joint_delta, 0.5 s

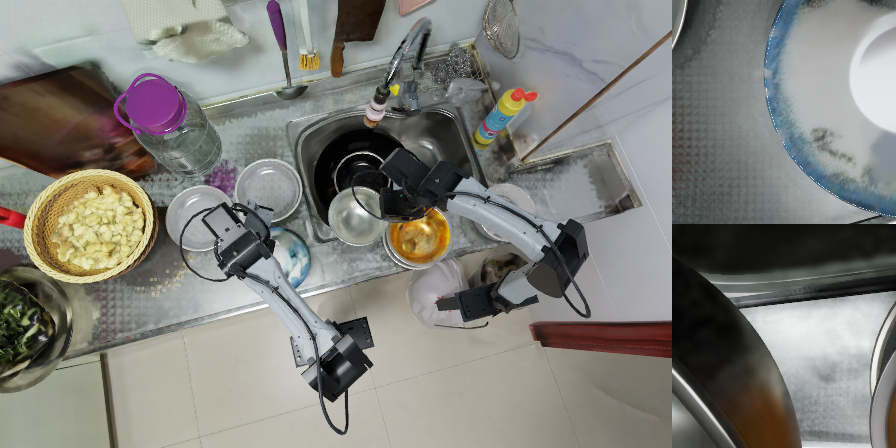R joints 37 98 82 -60 -15 51, 266 25 160, 4 35 -94, -21 -91 -35, 3. L joints 26 80 73 -68 -1 54, 255 360 192, 23 14 -96, -43 -88 -23, 46. Camera 56 207 1085, 23 -6 -97, -25 -97 0

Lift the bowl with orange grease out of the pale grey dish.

R385413441461459373497 L383514494461535353501
